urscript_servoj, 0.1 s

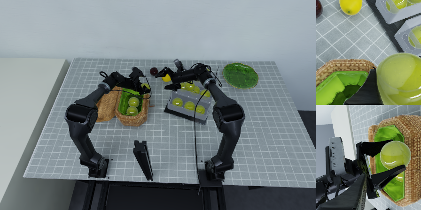R joints 13 111 -92 62 62 1, 405 -20 236, 15 83 -53, -13 -52 -85, 91. L joints -13 104 -77 -46 45 57, 414 80 162, 32 -60 -73, -74 -64 21, 62. Camera -166 -21 934, 52 2 -86, 3 -100 -1
servoj([0.2338, 1.9329, -1.5988, 1.0735, 1.0739, 0.0155]) # right
rq_move(21) # right
servoj([-0.2333, 1.8119, -1.3520, -0.8011, 0.7867, 0.9899]) # left
rq_move(97) # left

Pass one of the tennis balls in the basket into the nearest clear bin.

servoj([0.2315, 1.9296, -1.6016, 1.0991, 1.0835, 0.0010]) # right
rq_move(19) # right
servoj([-0.2363, 1.7903, -1.2883, -1.2183, 0.7673, 1.3130]) # left
rq_move(177) # left
